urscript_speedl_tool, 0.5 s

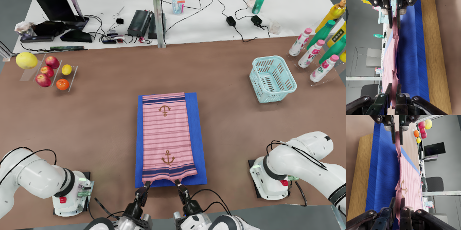R 1 1000 142, -45 31 84, -2 -94 34, 11. L -141 1002 136, 36 31 88, 1 94 -34, 11. Camera 1134, -2 89 45, 100 2 0

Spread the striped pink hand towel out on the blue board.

speedl(in_tool([0.000, 0.000, 0.000, 0.00, 0.00, 0.00]), a=5) # right
rq_move(255) # right
speedl(in_tool([0.001, -0.001, -0.001, 0.00, 0.00, 0.00]), a=5) # left
rq_move(255) # left
